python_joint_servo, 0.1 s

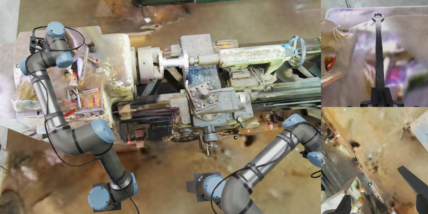R joints -144 -83 -92 -94 92 66, 154 -738 109, 0 1 -100, -87 50 0, 88. L joints -72 -124 -46 -93 120 -70, 717 536 130, -3 53 -85, 100 0 -4, 12. Camera 24 -16 1410, 29 -3 -96, -10 -100 0
right.servo_j([-2.517, -1.457, -1.613, -1.643, 1.601, 1.147])
right.gripper.move(0.088)
left.servo_j([-1.263, -2.162, -0.810, -1.615, 2.100, -1.226])
left.gripper.move(0.012)

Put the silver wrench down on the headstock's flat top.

right.gripper.move(0.087)
left.servo_j([-1.209, -2.228, -0.760, -1.617, 2.141, -1.344])
left.gripper.move(0.000)
